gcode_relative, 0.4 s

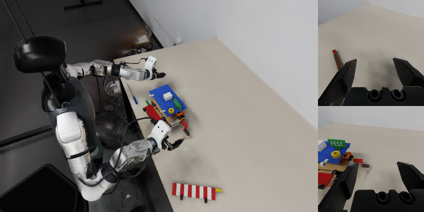R 331 -216 163, 93 22 -29, 23 -97 2, 67. L 463 221 79, 83 32 -46, 40 -91 10, 64. Camera 117 -545 792, 26 58 -77, 92 -40 0

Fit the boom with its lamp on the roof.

T1 G91 G1 X0.0 Y0.0 Z0.0 A0.0 B0.0 C0.0 S68.1
T2 G91 G1 X-26.5 Y13.0 Z-24.2 A0.8 B3.4 C12.4 S63.6
